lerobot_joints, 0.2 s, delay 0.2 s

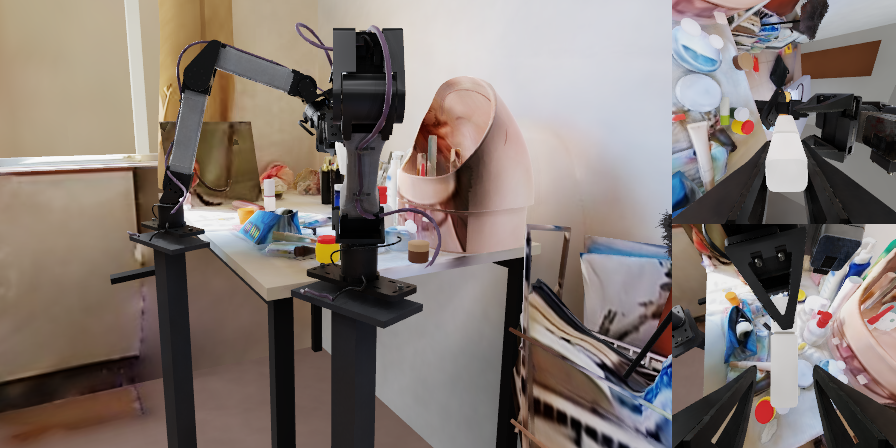R joints 44 46 44 -35 -5 -4, 190 -108 228, 51 61 -60, 77 -64 0, 57. L joints -38 104 86 -44 61 -24, 231 -57 232, -36 -83 -43, -27 -34 90, 27. Camera -655 -873 305, 71 67 -20, 69 -73 0
{"right_j1.pos": 43.7, "right_j2.pos": 45.9, "right_j3.pos": 43.6, "right_j4.pos": -35.0, "right_j5.pos": -5.4, "right_j6.pos": -4.2, "right_grip.pos": 64, "left_j1.pos": -37.9, "left_j2.pos": 104.3, "left_j3.pos": 85.6, "left_j4.pos": -43.8, "left_j5.pos": 61.3, "left_j6.pos": -24.5, "left_grip.pos": 30}

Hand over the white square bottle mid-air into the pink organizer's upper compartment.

{"right_j1.pos": 43.3, "right_j2.pos": 49.0, "right_j3.pos": 41.3, "right_j4.pos": -29.3, "right_j5.pos": -6.1, "right_j6.pos": -4.9, "right_grip.pos": 64, "left_j1.pos": -37.9, "left_j2.pos": 104.3, "left_j3.pos": 85.6, "left_j4.pos": -43.8, "left_j5.pos": 61.3, "left_j6.pos": -24.5, "left_grip.pos": 16}
